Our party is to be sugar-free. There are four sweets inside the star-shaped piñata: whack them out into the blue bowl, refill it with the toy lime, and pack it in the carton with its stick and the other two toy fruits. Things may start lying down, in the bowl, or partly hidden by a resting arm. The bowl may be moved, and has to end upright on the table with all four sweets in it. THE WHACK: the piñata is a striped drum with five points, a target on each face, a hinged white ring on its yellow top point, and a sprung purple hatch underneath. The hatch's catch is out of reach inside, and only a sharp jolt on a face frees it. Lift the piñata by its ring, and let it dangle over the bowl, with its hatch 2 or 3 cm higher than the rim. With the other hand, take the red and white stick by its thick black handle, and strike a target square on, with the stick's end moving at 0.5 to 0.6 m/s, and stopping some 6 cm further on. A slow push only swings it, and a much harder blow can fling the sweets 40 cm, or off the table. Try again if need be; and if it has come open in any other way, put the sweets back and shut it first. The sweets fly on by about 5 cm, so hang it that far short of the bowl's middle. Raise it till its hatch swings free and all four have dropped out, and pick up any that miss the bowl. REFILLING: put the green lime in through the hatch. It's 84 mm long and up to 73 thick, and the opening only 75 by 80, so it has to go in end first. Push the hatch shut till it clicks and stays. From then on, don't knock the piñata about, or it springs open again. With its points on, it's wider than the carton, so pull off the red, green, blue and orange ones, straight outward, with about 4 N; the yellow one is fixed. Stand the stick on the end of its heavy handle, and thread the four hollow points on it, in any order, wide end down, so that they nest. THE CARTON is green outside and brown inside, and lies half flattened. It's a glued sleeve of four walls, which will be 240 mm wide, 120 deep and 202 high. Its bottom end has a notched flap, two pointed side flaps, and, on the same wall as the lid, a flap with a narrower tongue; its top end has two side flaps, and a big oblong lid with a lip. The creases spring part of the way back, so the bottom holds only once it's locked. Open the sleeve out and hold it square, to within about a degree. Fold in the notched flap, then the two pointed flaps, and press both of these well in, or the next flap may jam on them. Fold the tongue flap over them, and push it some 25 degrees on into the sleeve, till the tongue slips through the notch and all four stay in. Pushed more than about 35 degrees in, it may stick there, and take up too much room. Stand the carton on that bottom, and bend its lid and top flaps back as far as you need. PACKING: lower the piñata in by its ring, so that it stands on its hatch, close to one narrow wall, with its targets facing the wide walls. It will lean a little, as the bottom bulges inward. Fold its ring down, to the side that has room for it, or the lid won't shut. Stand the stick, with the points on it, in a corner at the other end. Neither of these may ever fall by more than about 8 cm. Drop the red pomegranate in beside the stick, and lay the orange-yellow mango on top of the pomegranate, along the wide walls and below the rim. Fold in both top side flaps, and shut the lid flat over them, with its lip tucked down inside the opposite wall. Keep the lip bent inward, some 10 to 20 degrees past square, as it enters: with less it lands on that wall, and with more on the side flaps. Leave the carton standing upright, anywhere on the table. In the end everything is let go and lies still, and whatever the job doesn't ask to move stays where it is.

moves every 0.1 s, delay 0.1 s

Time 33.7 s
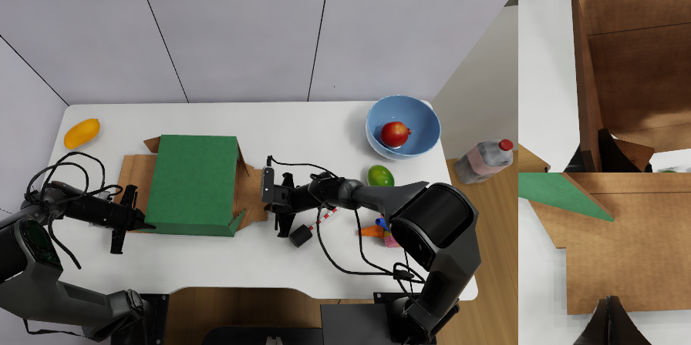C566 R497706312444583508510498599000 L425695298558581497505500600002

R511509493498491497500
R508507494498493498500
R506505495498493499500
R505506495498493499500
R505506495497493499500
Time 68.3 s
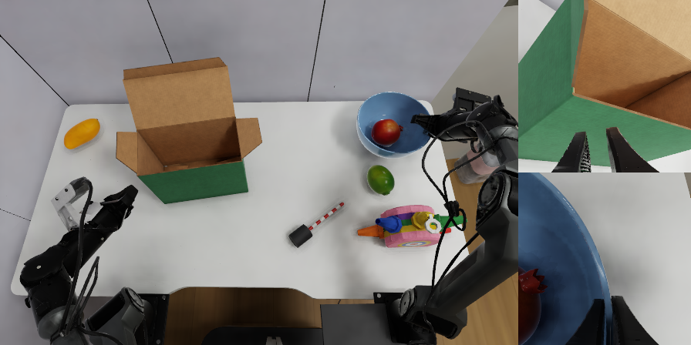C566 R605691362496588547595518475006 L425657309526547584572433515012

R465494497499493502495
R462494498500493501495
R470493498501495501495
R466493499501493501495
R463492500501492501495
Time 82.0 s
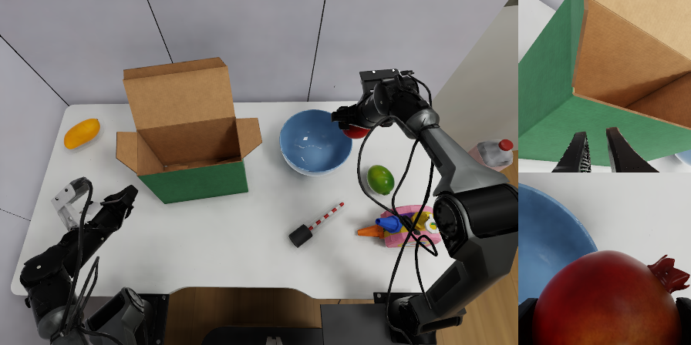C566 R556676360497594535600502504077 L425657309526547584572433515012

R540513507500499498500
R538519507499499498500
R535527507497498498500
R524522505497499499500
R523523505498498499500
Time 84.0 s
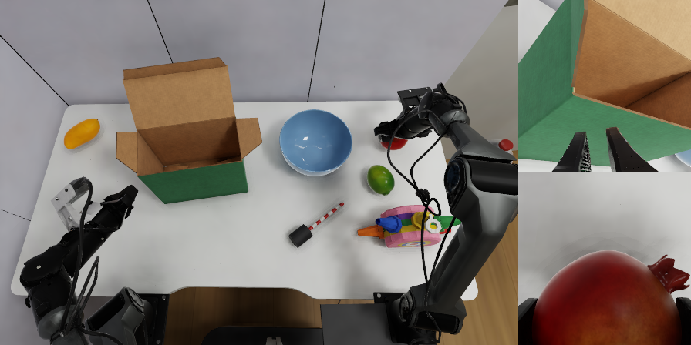C566 R589703365497596527599500510077 L425657309526547584572433515012

R502509500
R502509499
R502507499
R501505499
R501504499
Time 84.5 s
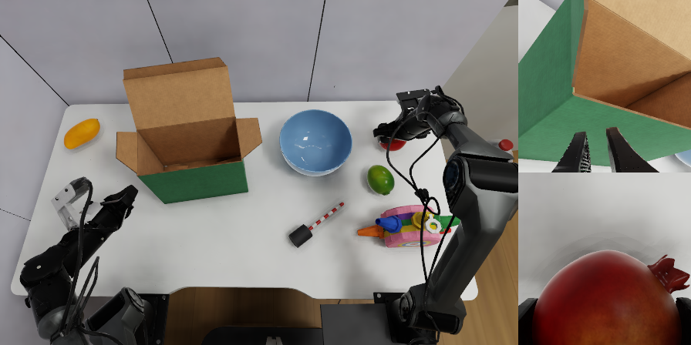C566 R589705366497596527599500510077 L425657309526547584572433515012

R501503499
R501503499
R501503499
R501503499
R501503499
R501502499
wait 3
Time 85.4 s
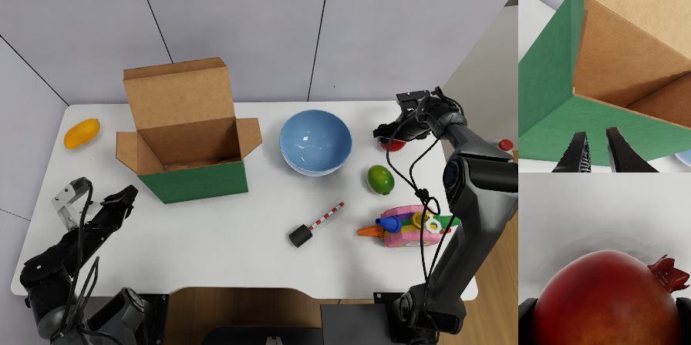C566 R589706365497596528600500510077 L425657309526547584572433515012

R500500500500500500516 L504502500499502500540
R500500500500500500516 L507504499497504500540
R500500500500500500510 L515507498493509499539
L520510497489513498520
R500499500 L524510497487517498507
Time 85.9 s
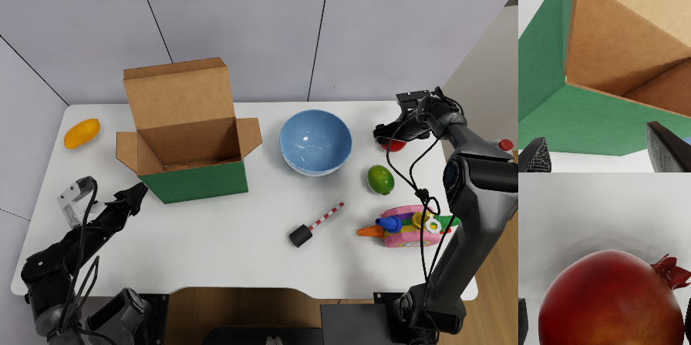C566 R589706365497596528600500510092 L428659309532551580573433514061

L526511496486518499500
R500491498 L527511496486519500500
R500483496 L527511495486519501500
R500471492 L526511495486519502500
R500462488 L526511495486520502500
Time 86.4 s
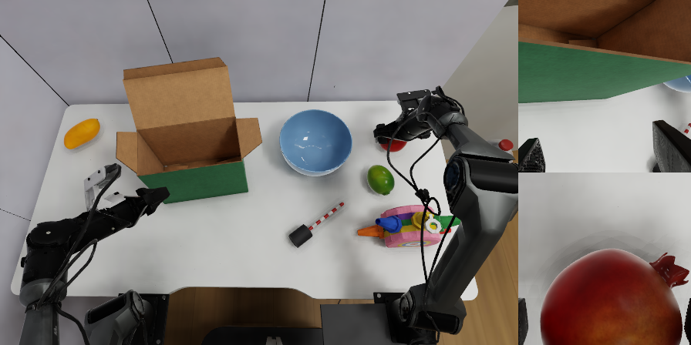C566 R589704365497596528600500510092 L438664307550564558575434508064

R500464476497498501500 L525510495486519503500
R500469466495497502500 L525510495487519504500
R499481471495497502500 L517507496491513504500
R498487467495497502500 L515506497493512504500
R497489462495497503500 L515506497494512504500
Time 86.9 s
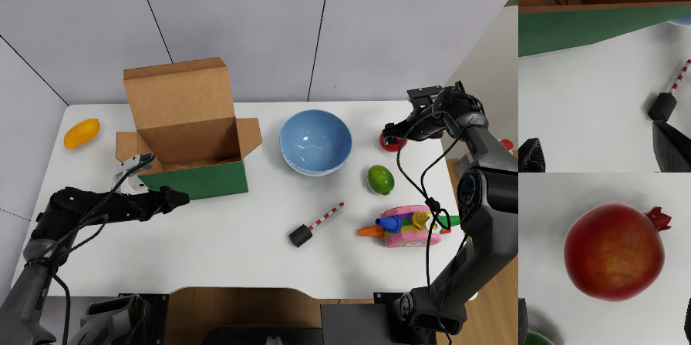C566 R589693356495597525599502512092 L447669305559575531578438501064

R498490455494496503500 L517507497493513505500
R498491468495497503500 L512504497495509504500
R498491468496497503500 L512504497496509504500
R498491464496497503500 L514505497496510505500
R498490456495497504500 L517506497495513506500
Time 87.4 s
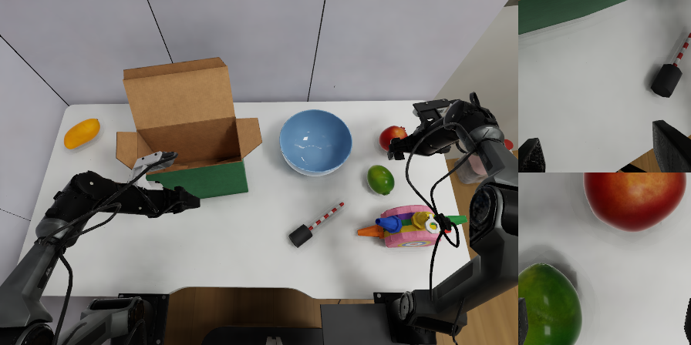C566 R589690343490598519599507516092 L453672304558580516581442493064

R498492468496497503500 L512504498496509504500
R497492467497498503500 L512505498496509505500
R497491463498498504500 L514506498496510506500
R497490456498498504500 L517507497496513507500
R497492468498498503500 L512504498497509505500
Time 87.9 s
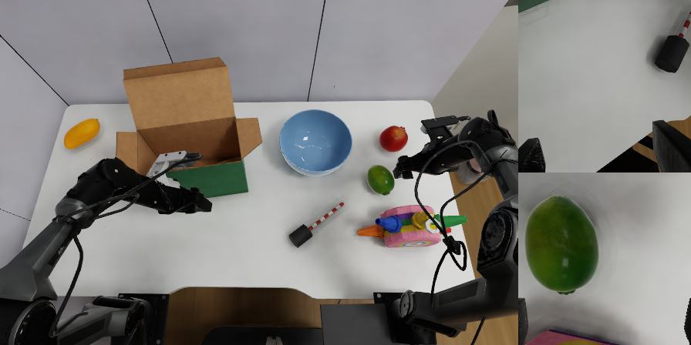C566 R589687328486598516598511518092 L459674303554584502583447484064

R496492467498499503500 L513504497498509506500
R497491463499500504500 L515505497498510507500
R497491456499501505500 L518507497498512509500
R496493468499500504500 L512505498499508506500
R496493468501501503500 L513505498499509507500
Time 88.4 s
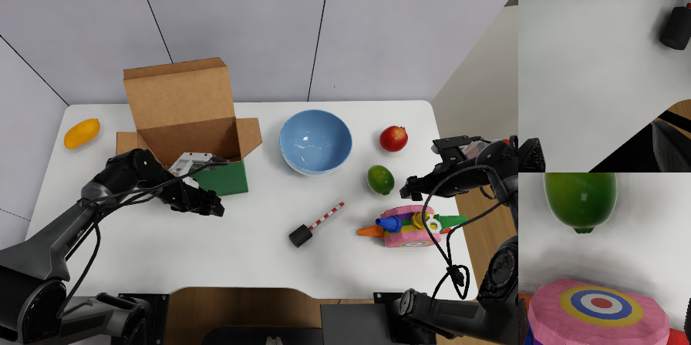C566 R589684314482597515597516517092 L465677302546589492585454474064

R496492464502503502500 L516506498500510508500
R496490457503505502500 L520507498500512509500
R496493469502503502500 L513505498500508506500
R496493468504505501500 L515506498501509507500
R496492464506507499500 L519508498502511509500
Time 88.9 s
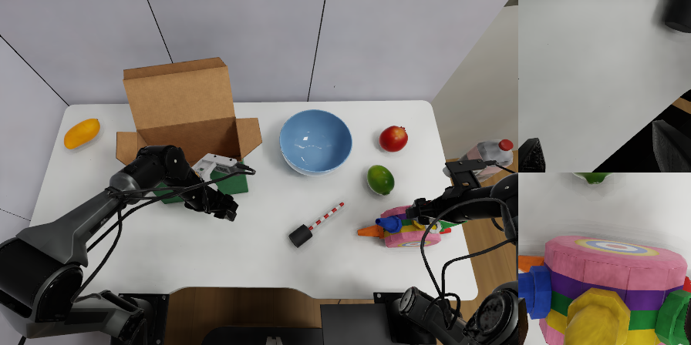C566 R589681301481596521598516512092 L471680301535592485584462462064

R496492464506508499500 L521507498502511510500
R496493466508509496500 L525509497504513512500
R496493467511511493500 L529511497505515513500
R496494471511512491500 L535513497508516514500
R496495476510511490500 L537514497510515515500
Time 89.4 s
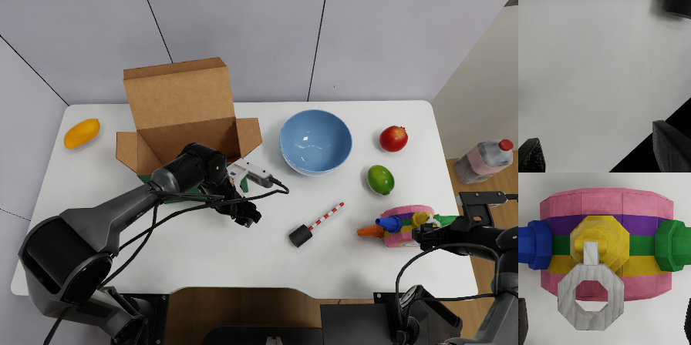C566 R589678287493593536600508498092 L481685300518597483580476445064

R496497485507507493500 L539514498511514513500
R496498491505504496500 L539514498511513511500
R497499496 L529509499508509507500
R496500498 L530508499506507504500
R496500499 L534509499505506501500
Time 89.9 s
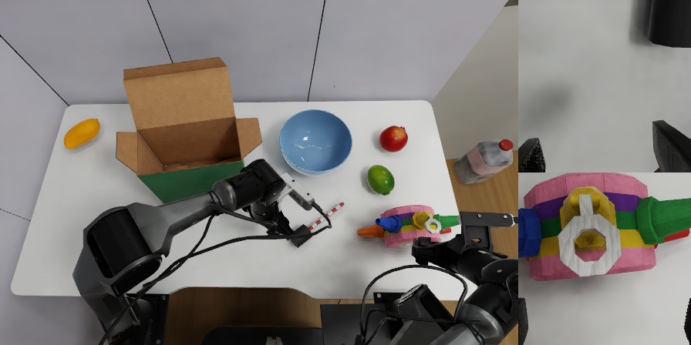C566 R589676282506589544599499489092 L496692298500600493570495429064

R496500499 L539510498505507500500
R496500499 L538509497504507499500
R496500499 L535507497504506498500
R495500499 L529505498503504498500
R496500499 L524503498502503498500
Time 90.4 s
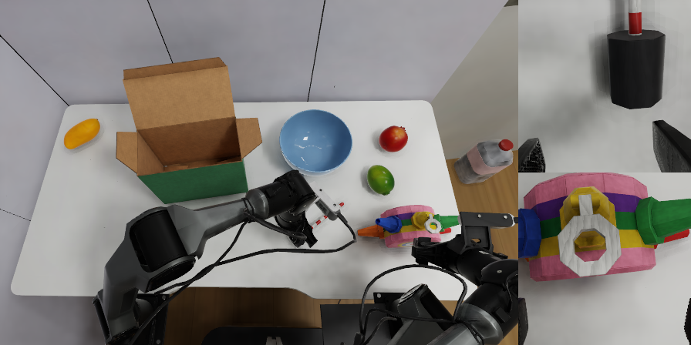C566 R589676282506589545599498489092 L509697297499600497563498423064

R496500499 L520502499502502498500
R496500499 L515501499502502498500
R496500499 L513500499
R496500499 L512499499
R496500499 L513499499502502498500
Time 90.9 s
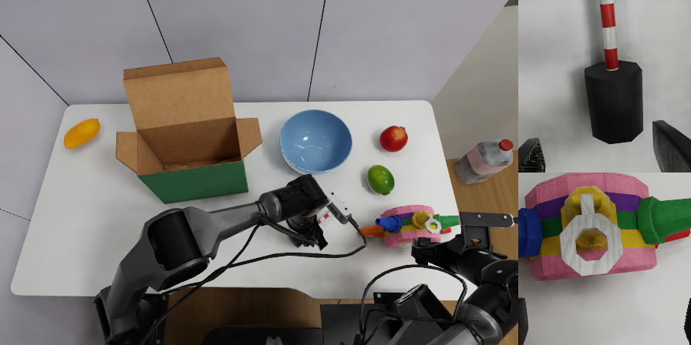C566 R589676282506589545599499489092 L516699297501600498561498421064

R498500499 L512499498502502498500
L512499498
L510498499
L508497500
L505496500
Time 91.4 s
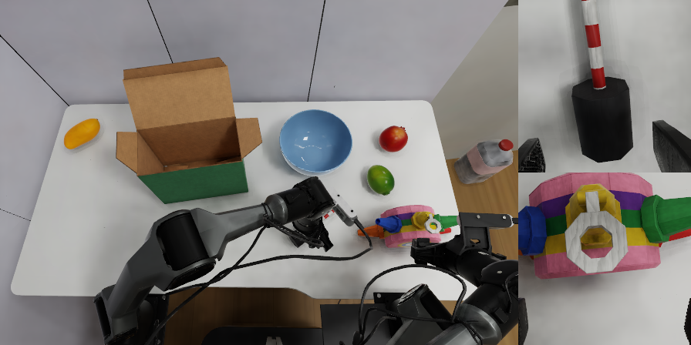C566 R588676282505589544599499490092 L519700297502600498560498420064

L504496500
L503496499
L503496499
L503497499
L503497499
L503496500
L503496500
L503496499
L503496499
L503497499
L503497499
R500501501500500500494 L503496499
R499503502500500500494 L503496500
R500505503501500500488 L503497499
R502506505502501499488 L503496499
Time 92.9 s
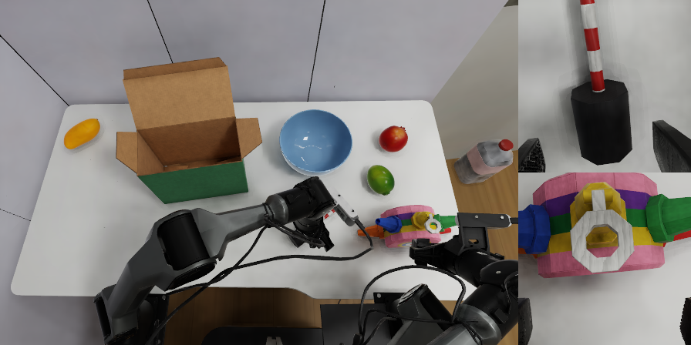C566 R587677282504590544600500490085 L519700297502600498560498420064

R503506505502501499488 L503497499
R503506506502501499488 L503497500
R503506507503501499488 L503496500
R503506508503501499488 L503496500
R502505510503501500488 L503496500
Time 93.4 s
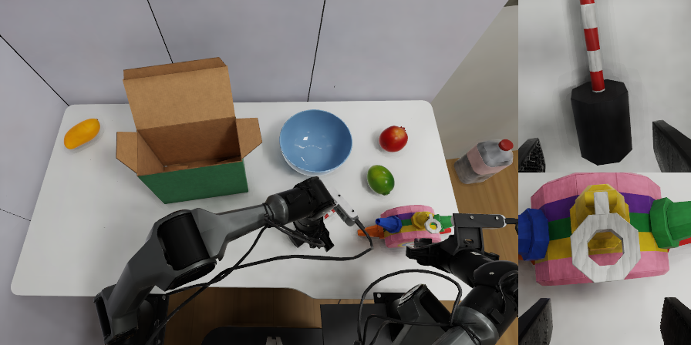C566 R587679283505588547600500490062 L519700297502600498560498420064

R502504513504501500488 L503496500
R503501512503501500488 L503496500
R503499510503501500488 L502497499
R503493506502501500488 L502497499
R503488504502501500488 L501498500
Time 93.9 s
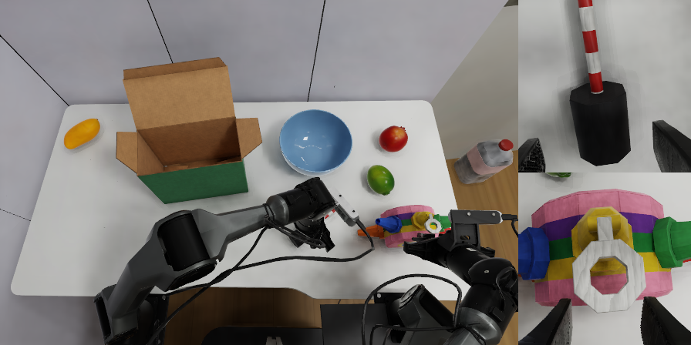C566 R587680287505586550600500491039 L520700296502600499560498420064

R503484505502500500488 L501498500
R502481507503499500488 L501498501
R502480509503498499488 L501498501
R502481511503497499488 L501498500
R503482514504496499492
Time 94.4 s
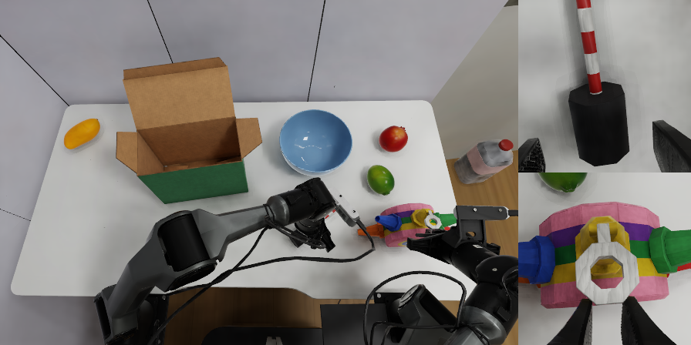C566 R587675288504585553600500492016 L520700296502600499560498420064

R502484515504496499500
R502488515504496500500
R502490514503497499500
R503491513503497499500
R504492512503498499500
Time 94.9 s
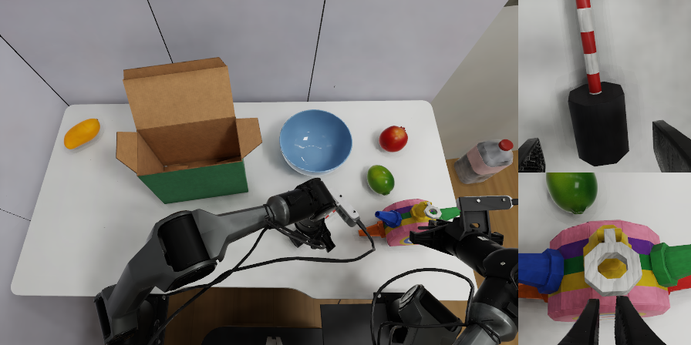C566 R587671293501583556600501498011 L520700296502600499560498420064

R505493512
R505493513502498498500
R506493511
R506495508
R505496505
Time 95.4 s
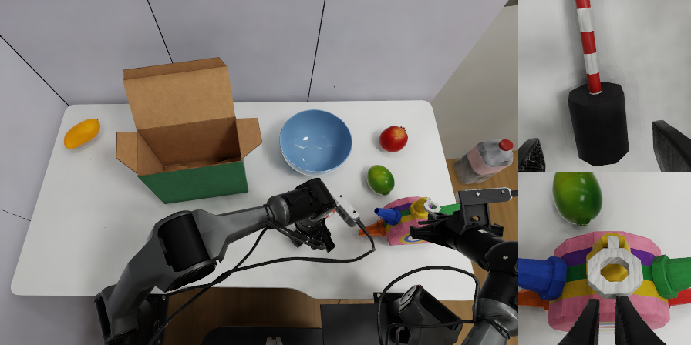C566 R587670296499582557600501501011 L520700296502600499560498420064

R505496504
R505496504
R505496504
R504496504
R504496504
R505496504
R505496504
R505496504
R504496504
R504496504
R504496504
R505497503
R505498501
R504501496500502499500
R503503493499503500500
R500505489498503500500
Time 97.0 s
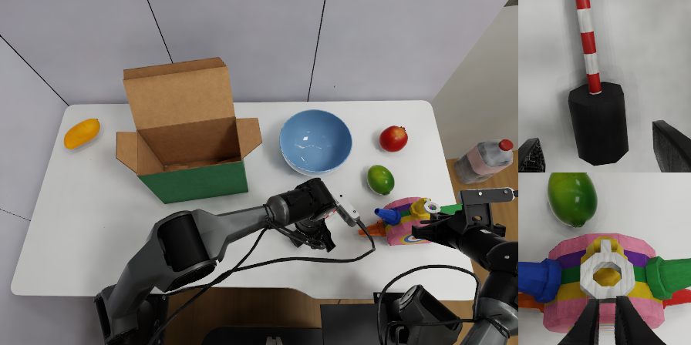C566 R588669295500582557600500499011 L520700296502600499560498420064

R498508486497503500500
R498508485497503500500
R498508484496504501500
R498508483496504501500
R498508484496504501500
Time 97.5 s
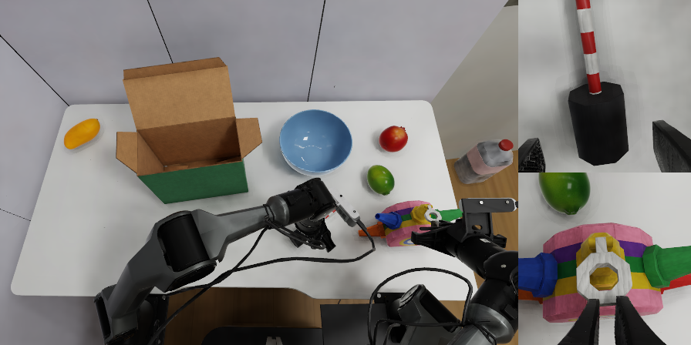C566 R588671291504583556600500494011 L520700296502600499560498420064

R498507487497503500500
R499507489497502500500
R499506490497502500500
R499506489497502500500
R499505491
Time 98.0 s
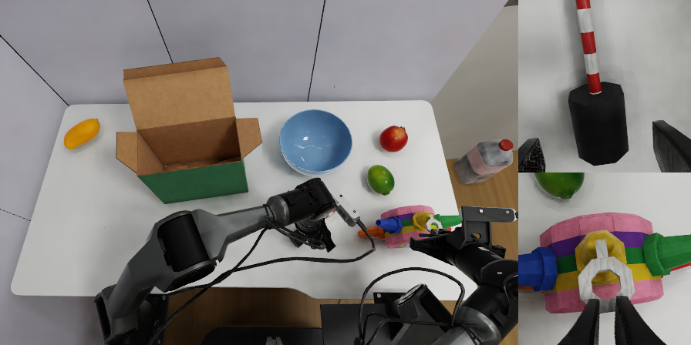C566 R588673287506584554599501488011 L520700296502600499560498420064

R499505492
R499505493498501499500
R499504495
R499503496
R500503497
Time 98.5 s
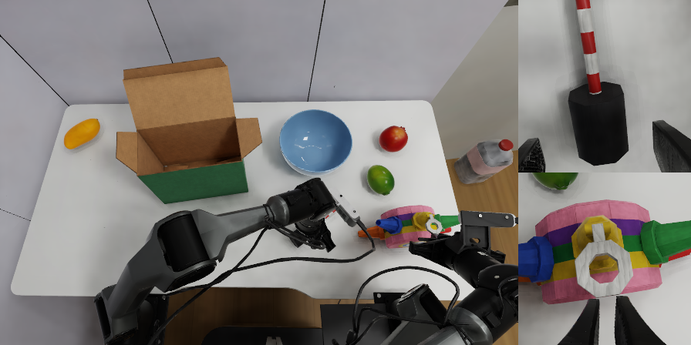C566 R588674285507585553599500487011 L520700296502600499560498420064

R499503497
R499503497
R499503497
R499503497
R499502497
R499502498
R500502498
R500502498
R500502498
R500502498
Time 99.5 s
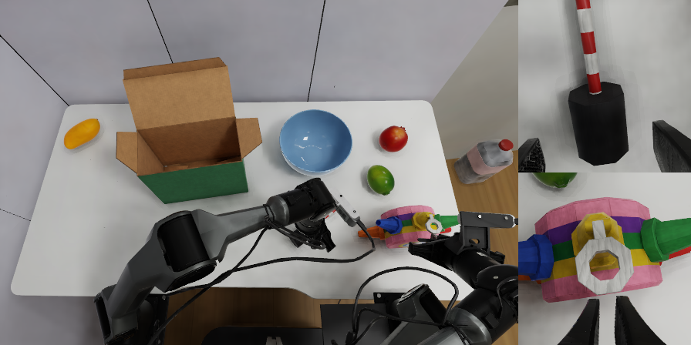C566 R588674285508585552599500486011 L520700296502600499560498420064

R500502499
hold
hold
hold
hold
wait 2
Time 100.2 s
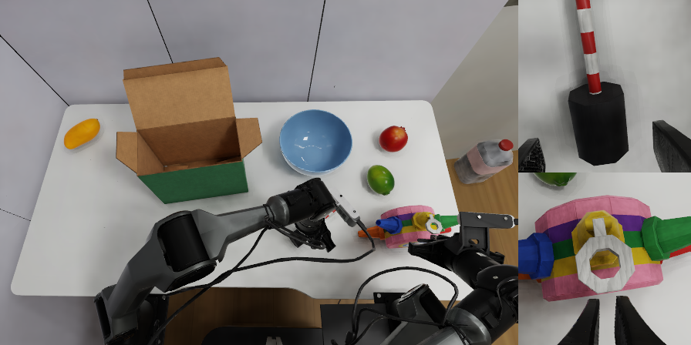C566 R587674285507585552599500487011 L520700296502600499560498420064

hold
hold
R501500500500500500540 L500503500
R500499500500500500540 L500506500
R500500500500500500527 L500513500501501499500
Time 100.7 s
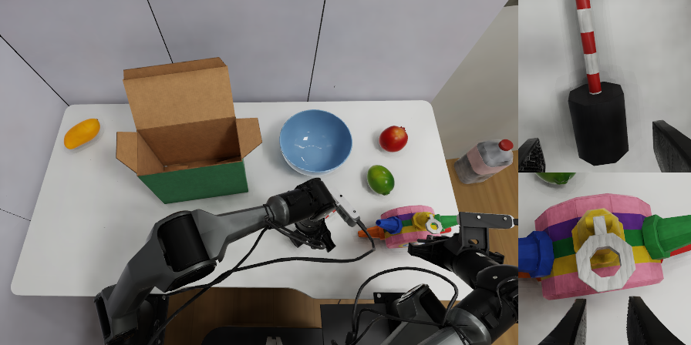C566 R587674284507585552599500487035 L520700296502600499560498420064

R500499500500500501507 L500521500501501498500
R501498502502499499500 L500527500
R501497503504498497500 L501530500
R500495508507495495500 L500529500500500501500
R500493511510493493500 L500528500499500502500
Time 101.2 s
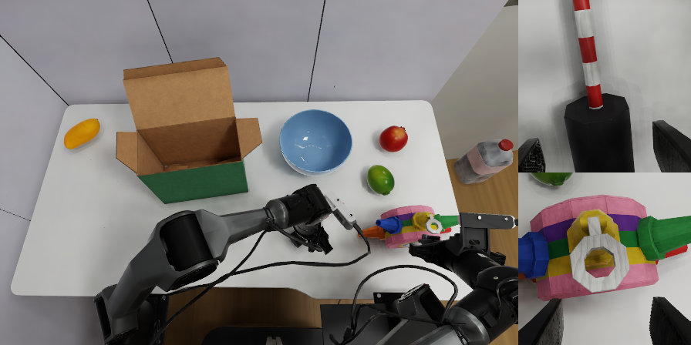C566 R588674285509584553599497487051 L520707296504600500559498420064

R500493514510492494500 L499520500
R500493515509491496500 L500514500
R499497515508492498500 L500509500
R500502514507495499500 L500507500
R500503512506497499500 L500506500
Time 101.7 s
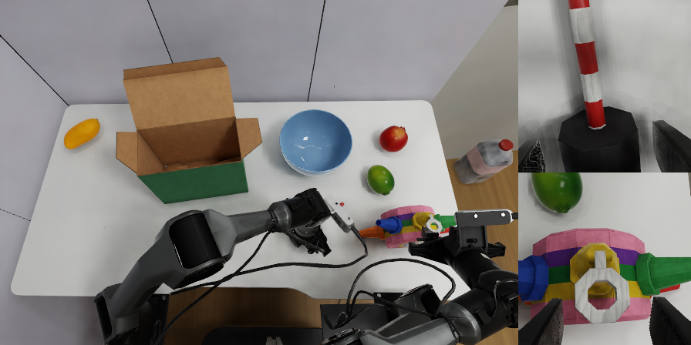C566 R588673289509577563600492497051 L520712296503600500559498420064

R501504510504498501500 L499506500
R500504509503497504500 L499506500
R500505508501497506500 L499506500
R499503506501498504500 L499506500
R500502505500499505500 L499506499
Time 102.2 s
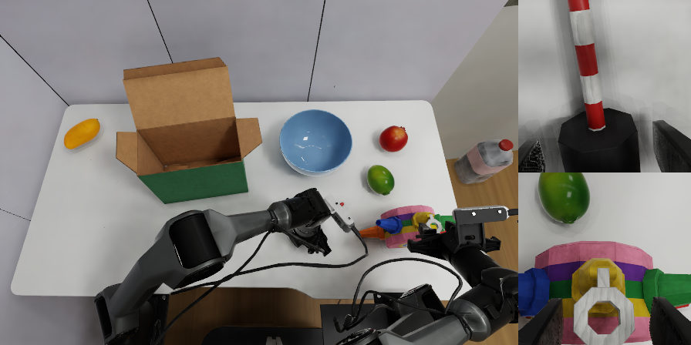C566 R588675292504576565600495500051 L520712296503600500559498420064

R499502505500498506500 L499506499
R499501504500498505500 L499505500
R500498504 L499504500
R500496504 L499504500
R501495504 L499504500
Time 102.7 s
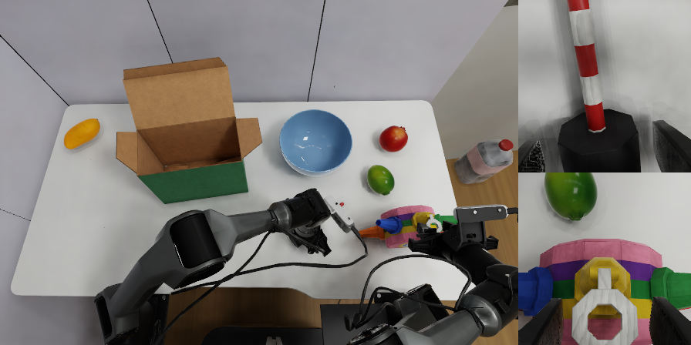C566 R588677293499577564600500501051 L520712296503600500559498420064

R501495504 L499504500
R501495503 L499504500
R501495503 L499504500
R501495504 L499503500
R501495504
R501495504
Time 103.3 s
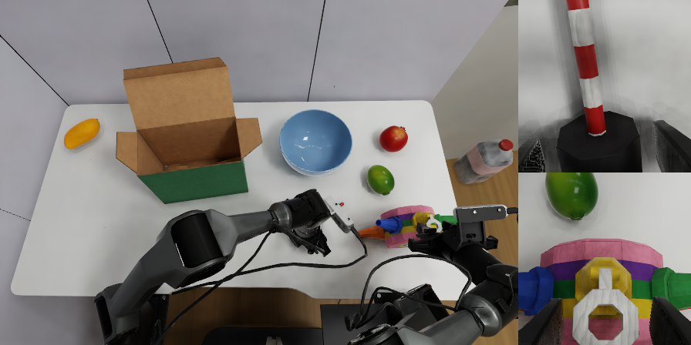C566 R588677293499577564600500502051 L520713296503600500559498420064

R501495504
R501495503
R501495503
R501495503502500500460 L500500500500500501460
R502495504502500500460 L500500500500500501460
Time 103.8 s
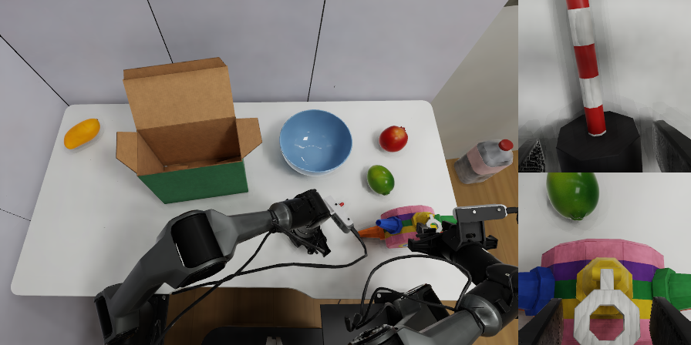C566 R588677293499577564600500502044 L520713296502600500559498420057

R502495504502500500463 L500499500500500501460
R501495503502500500469 L501498500500500500462
R501495503502500500469 L501498501500500500462
R501495504502500500469 L501498501500500500462
R502495504
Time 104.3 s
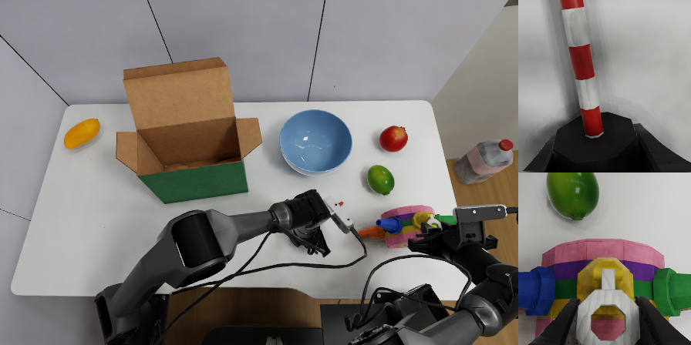C566 R588677293499577564600500502032 L520713296502600500559498420039

R501495503
R501495503
R501495503
R501495504
R501495504
R501495503
R501495503
R501495503
R501490504501500500490
R501486505500500500490
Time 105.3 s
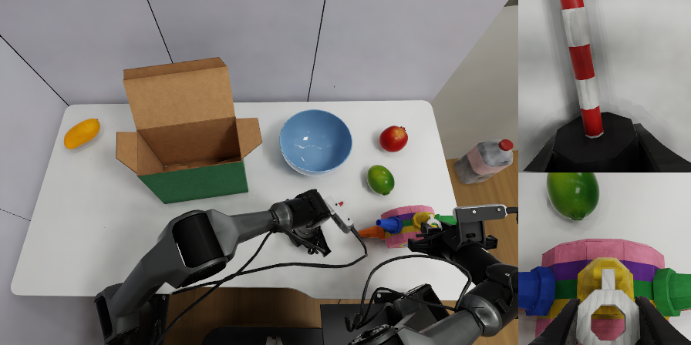C566 R588677293499577564600500502032 L520713296502600499559498420039

R501476508498499499490
R501467509497498498490
R498460515500494496490 L500494500
R494458519503490494490 L500489500
R493469516504490495490 L500489500
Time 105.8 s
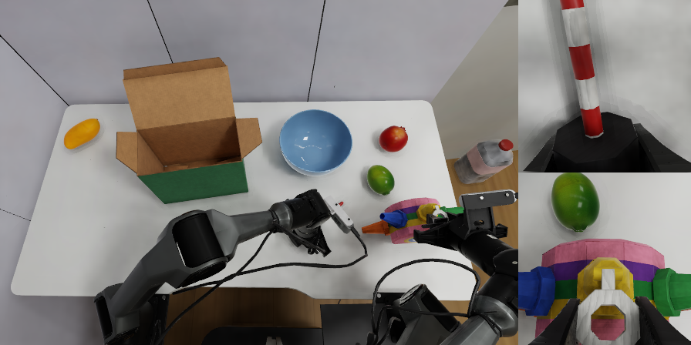C566 R587667296498579562600497507032 L520713296502600499559498420039

R490467519505488496490 L502479497501498499490
R488462524507485495490 L505470494503495498490
R486456527507485495490 L510467488505489496490
R486456527506487496490 L514470482506486495490
R490465521504491498490 L513478483506487495490
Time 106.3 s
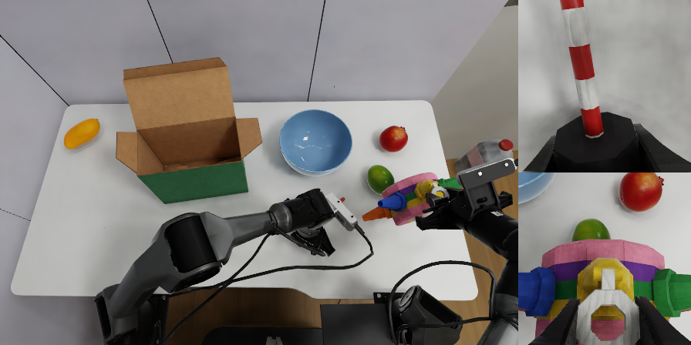C566 R582654304491575566596489526032 L521706294503600503565500424039

R489467521503495500490 L513481481505486494490
R487466522501497501490 L512482481505484494490
R488469520 L511485483505486494490
R487469522501499501490 L512484482505485492490
R483469523501499502490 L513483481505484491490
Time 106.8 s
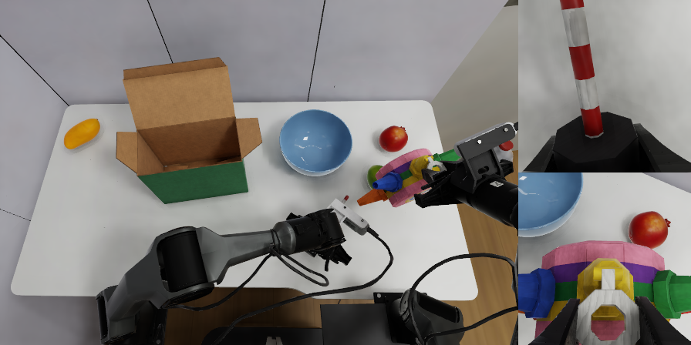C566 R577642312486574566594489533032 L526699288508599511579500439039

R484473521 L512484484504486491490
R479477521500500503490 L514483483503486490490
R473481523498500503490 L514482481503484489490
R476484520 L512485484502487490490
R473490517498502503490 L513484482502486489490
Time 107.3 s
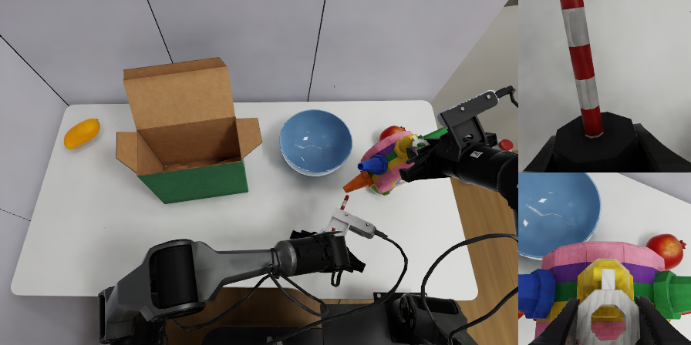C566 R568636321481576562593493536032 L531694281515597519590494457039

R469496516497501503490 L514483482501486488490
R473497515497501502490 L512484484501487489490
R472501515497503502490 L513483483500487488490
R469505515496504501490 L514482483500486487490
R472504513497504501490 L512484484500488488490
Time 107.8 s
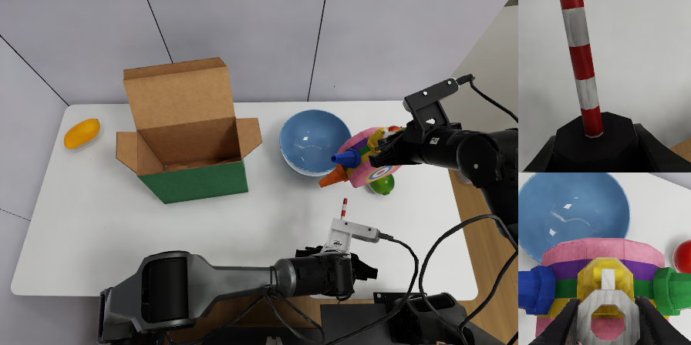C566 R555638325480581555593499536032 L536689275523594524595483475039

R472505516498505500490 L511485486500491489490
R471504518499506500490 L510487488500492490490
R474502518500506500490 L508489490500494492490
R478499520502508501490 L506491493500497494490
R483496521503508501490 L504493495500499496490
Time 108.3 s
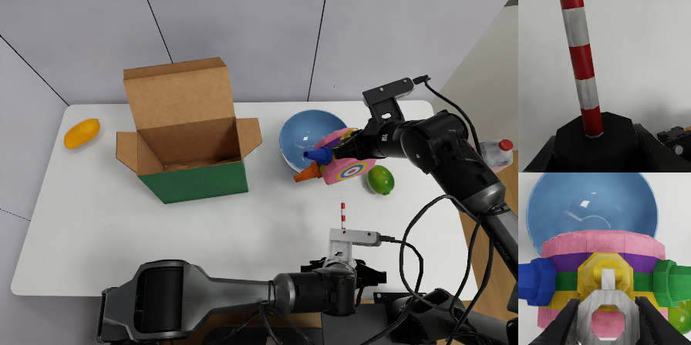C566 R543644330485586549596500529032 L540686271530592527595472489039

R485495521504507501490 L503494496500500497490
R488494519504506501490 L502494496
R490493517504505501490 L502494496
R493492514504504501490 L503494496501501497490
R494491513504503501490 L503494497
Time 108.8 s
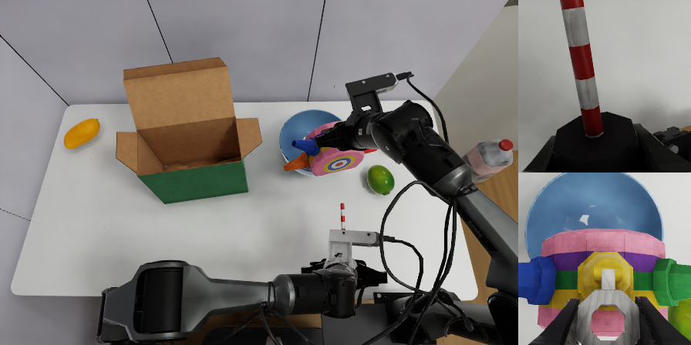C566 R538646335490586550598499520032 L540685271530591527595471490039

R495491513504503501490 L502494497
R495491513505503501490 L502494497
R495491513505504501490 L502494497
R495491512504503501490 L503494497
R497490510504502502490 L502495497
